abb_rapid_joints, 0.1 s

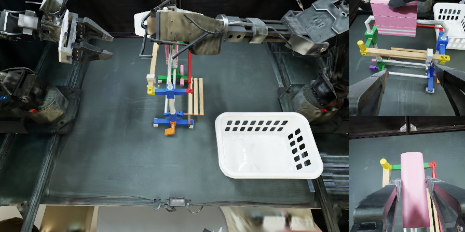R joints 11 30 -43 -55 107 89, 77 16 310, 80 -2 -59, -3 -100 -2, 31. L joints 0 -53 54 22 22 -25, 30 180 293, 13 -92 -36, -99 -15 4, 59. Camera -399 -5 674, 50 2 -87, 1 -100 -2
T_ROB_R: MoveAbsJ [10.6,30.4,-42.6,-55.0,106.8,89.4], vmax, fine, tool0;
T_ROB_R: g_MoveTo 30.6;
T_ROB_L: MoveAbsJ [0.0,-53.4,53.8,21.6,22.2,-25.4], vmax, fine, tool0;
T_ROB_L: g_MoveTo 59.0;

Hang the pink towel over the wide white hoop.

T_ROB_R: MoveAbsJ [10.4,30.3,-39.6,-53.9,105.5,91.2], vmax, fine, tool0;
T_ROB_R: g_MoveTo 0.0;
T_ROB_L: g_MoveTo 59.6;
